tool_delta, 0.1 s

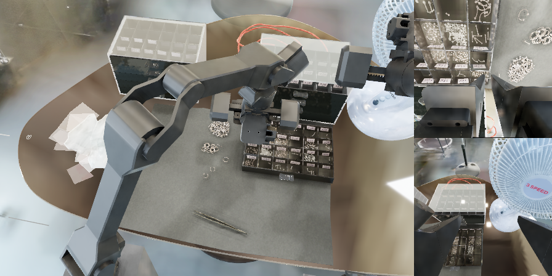R 306 426 430, 13 64 76, 99 0 -17, 85. L 102 651 484, 1 97 25, -99 -3 13, 8. Camera 702, 0 83 56, 100 0 0

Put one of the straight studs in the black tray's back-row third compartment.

R500500500500500500501 L491456499501498503496
